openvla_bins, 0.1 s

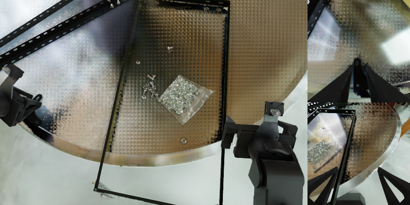R 226 45 570, 7 -50 87, 100 5 -5, 99. L -327 -3 662, 38 -9 92, 79 55 -27, 34. Camera 607, -5 -38 -92

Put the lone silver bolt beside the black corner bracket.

128 128 128 128 128 128 253 128 126 126 129 128 128 92
